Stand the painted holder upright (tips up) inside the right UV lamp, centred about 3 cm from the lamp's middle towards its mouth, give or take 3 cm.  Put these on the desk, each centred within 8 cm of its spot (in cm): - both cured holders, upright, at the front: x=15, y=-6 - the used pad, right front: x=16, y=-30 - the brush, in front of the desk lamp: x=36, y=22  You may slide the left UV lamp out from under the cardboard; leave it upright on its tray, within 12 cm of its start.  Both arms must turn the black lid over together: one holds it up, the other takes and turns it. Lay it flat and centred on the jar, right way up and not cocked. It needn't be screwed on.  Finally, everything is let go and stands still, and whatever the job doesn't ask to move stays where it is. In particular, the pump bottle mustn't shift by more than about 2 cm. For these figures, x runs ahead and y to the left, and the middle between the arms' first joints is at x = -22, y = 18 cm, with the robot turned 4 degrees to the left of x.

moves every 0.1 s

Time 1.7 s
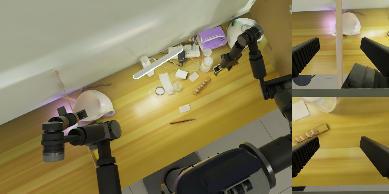C573 R603836388500600497592501540076e649803349 L423755301485595527590502543075e464747289

R497501500501498500500e501499500
R491504498501495501500e506498501 L503500501
R479507494502491503500e510495503 L503500501
R470510487503487504500e515493504
R466514476501484504500e517491505
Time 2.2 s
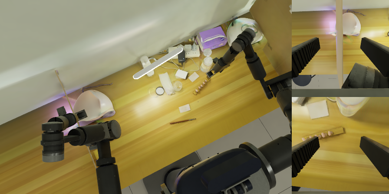C573 R590839383492600500582507556076e653801350 L423755301485595527590502543075e464747289

R467516464497484505500e519489506
R470519451494484505500e521488505
R479520444492487504500e522487505
R488518442490490503500e521488504
R496515446489492502500e519489503
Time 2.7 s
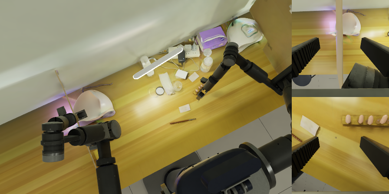C573 R575846354483597482564525573076e662795353 L423755301485595527590502543075e464747289

R501512458491495501500e515491502
R504508475495498499500e510495501
R505505492e505498500
R504503499
R504503501
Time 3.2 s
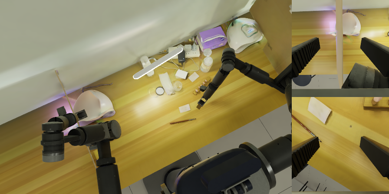C573 R575848345483595475560530574076e665792354 L423755301485595527590502543075e464747289

R503503502
R503503501
R503503501
R502502501
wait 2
R498500499500499501500e502499500
R490500497501496504500e500496503
R481500493503491506500e498492506
R473500489504486508500e495487510
R468499485505483511500e494483512
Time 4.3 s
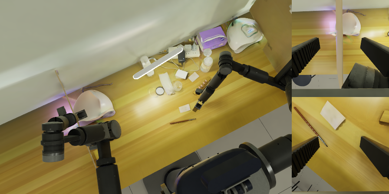C573 R566849341476594476545533583076e664788357 L423755301485595527590502543075e464747289

R465498481506480512500e494478514
R467499478507479512500e493474516
R468500477508478513500e494471516
R474501476508477514500e495469516
R480503476508478513500e495465516
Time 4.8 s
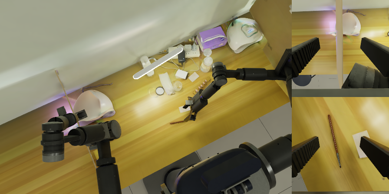C573 R549849327462589474499527596076e661774365 L423755301485595527590502543075e464747289

R488505479508480511500e495464515
R494505483508481510500e495463514
R500506488508483509500e496463512
R504507494508485508500e497464510
R507506498508487507500e498467508
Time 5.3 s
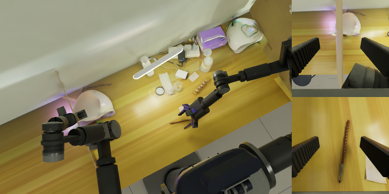C573 R547851319453584472463510592076e659756371 L423755301485595527590502543075e464747289

R508505502507490506500e499471506
R508504504506492505500e500476504
R507503505505495503500e500481503
R505502503503497501500e499489501
R502500501e500495501
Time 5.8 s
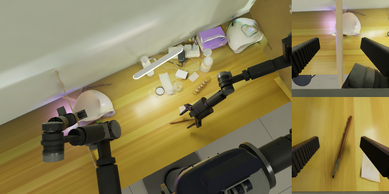C573 R550853320451583474453500588076e659746373 L423755301485595527590502543075e464747289

hold
hold
hold
hold
R499501501500501500460
R498502501500501500460
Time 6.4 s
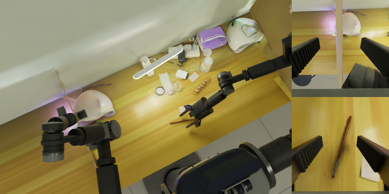C573 R550853320451583474454500589056e659746373 L423755301485595527590502543075e464747289

R499502501500501500460
R499502501500501500478
R499501501
R498501500500501500500e495494501
R498502501e494493502
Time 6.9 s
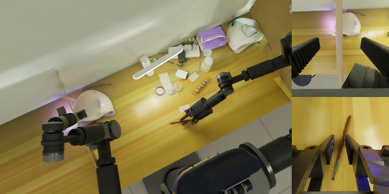C573 R549854320450583475455500589022e658746373 L423755301485595527590502543075e464747289

R500502501500501500500
R499502501
R499502501
R499502500
R499502500e494494501
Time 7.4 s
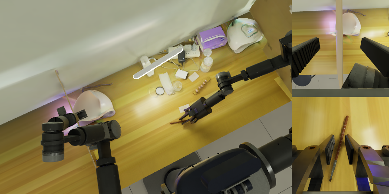C573 R548855321449583475456500590022e656745373 L423755301485595527590502543075e464747289

R500502500e494493502
R500502501
R500502500
R500503500
R500503500
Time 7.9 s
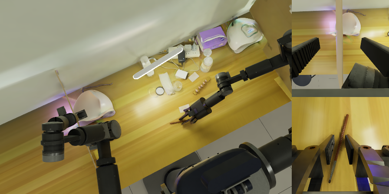C573 R548855322449583476456500590022e655744373 L423755301485595527590502543075e464747289

R500503500
R500502500e495494501
R500500500
hold
R500499500
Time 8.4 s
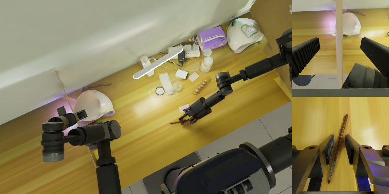C573 R548856322449583476456500590023e654742374 L423755301485595527590502543075e464747289

R501499500
hold
R500499500500500500477
R500499500500501500477
R500499500500500500487
R500499500500500500494
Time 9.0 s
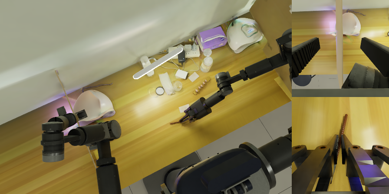C573 R548855322449583476456500590006e654742374 L423755301485595527590502543075e464747289

R500500501500501500494
R500500500500500500494
R500484500
R500468500
R500463502e504467499
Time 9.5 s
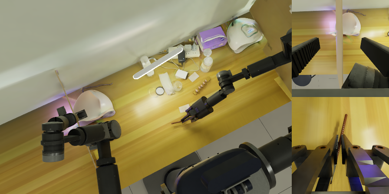C573 R549848321450583475457501590006e655737374 L423755301485595527590502543075e464747289

R499461503e504465498
R499477503
R499493502
hold
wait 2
R497501502e499504500
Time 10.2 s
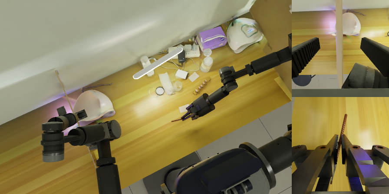C573 R548840322450583476457500590006e655730373 L423755301485595527590502543075e464747289

R488505506501502500494e492510502
R477510510502504499494e482519503
R466512513503505498494e474528502
R454513518503509499494e467535501
R444512523503513501494e463541498
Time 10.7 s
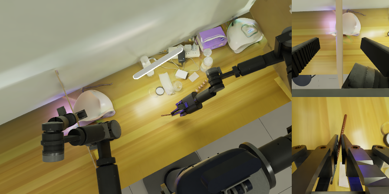C573 R532845331449585487469495595006e644742373 L423755301485595527590502543075e464747289

R440509526503517501494e461546494
R438507530502522502494e459550489
R440504529499525504494e461550484
R449504529497527504494e463548481
R459504529496528503494e466544478
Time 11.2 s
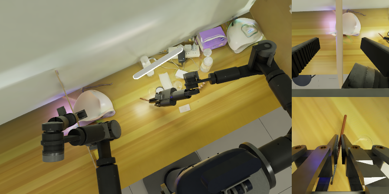C573 R502848351446583514515493599006e625766367 L423755301485595527590502543075e464747289

R469506525495527503495e470538477
R479507520495524502495e475532479
R488506514497517501495e482523483
R493504507498510501495e490513490
R497502501499504501495e496505496
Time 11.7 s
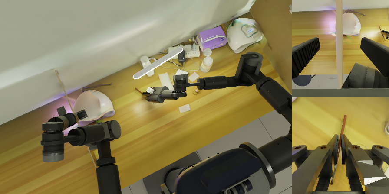C573 R494850360451583527547499588006e615778358 L423755301485595527590502543075e464747289

hold
hold
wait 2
R500506500
R500512500499499499495
R501512499
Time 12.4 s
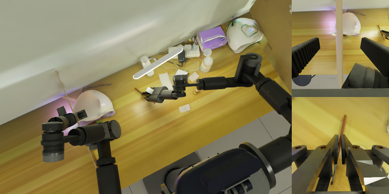C573 R494853360451583527547500588006e615780358 L423755301485595527590502543075e464747289

R501505500500500500517
R500502500500500500517
R500499500500500500533
R500497499500500500522
R506482495500500500527
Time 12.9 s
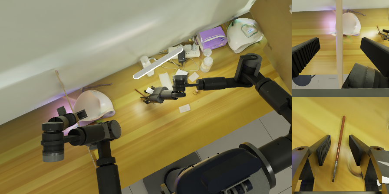C573 R495853359451583526547500588040e616779358 L423755301485595527590502543075e464747289

R512468492500500500516
R513462493501500501511
R513461492
R514461492
R514461492
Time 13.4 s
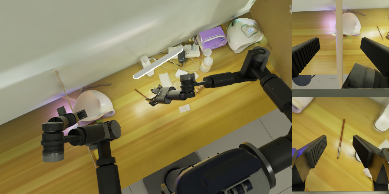C573 R503835354451583526547500588052e619772363 L423755301485595527590502543075e464747289

R507477497
R500493501
hold
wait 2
R502502496500497498500e500497501
R509510487501491494500e501490504
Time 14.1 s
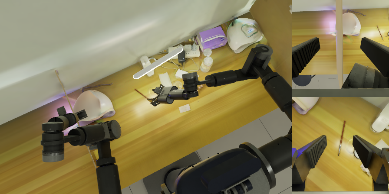C573 R505832351452584524543499590052e620768364 L423755301485595527590502543075e464747289

R519519477502483490500e502480507
R531526471502476486500e503471510
R543530473502474483500e504464511
R555530478501474481500e504459510
R562527485500475481500e506456509
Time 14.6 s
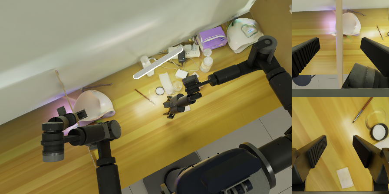C573 R527847336471596507496492600052e621752369 L423755301485595527590502543075e464747289

R565523494499478482500e507456507
R562516502498482484500e507458505
R554510505498487487500e507464503
R540505507498492491500e505472501
R523502507499495495500e503483500
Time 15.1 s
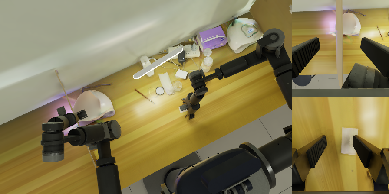C573 R554854336494600498467500595052e624735371 L423755301485595527590502543075e464747289

R509500505e501493500
R502499501
hold
hold
hold
R499501501500501500475
